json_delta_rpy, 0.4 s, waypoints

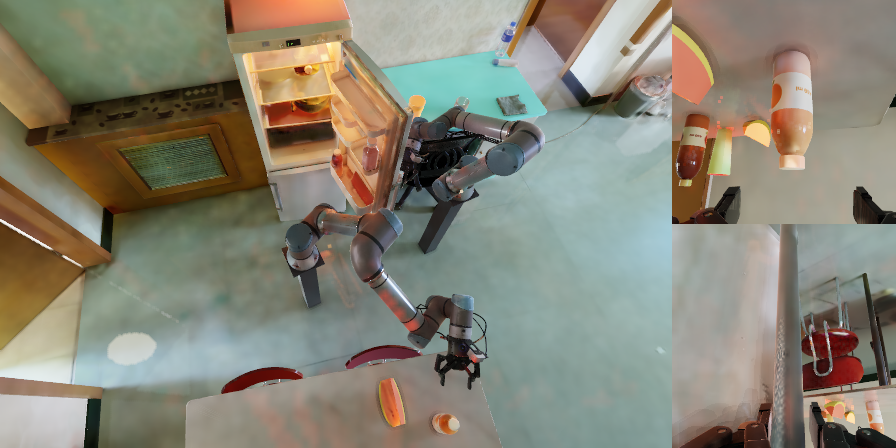R 68 -91 179, -59 64 -50, -74 -67 1, 33. L -781 175 211, -78 50 -37, -54 -84 0, 88. Camera -668 588 1579, 42 -20 -88, -43 -90 0

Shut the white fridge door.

{"right": {"position": {"x": 0.0, "y": 0.0, "z": 0.1}, "grip": 0.46}, "left": {"position": {"x": 3.0, "y": 4.4, "z": 2.8}}}
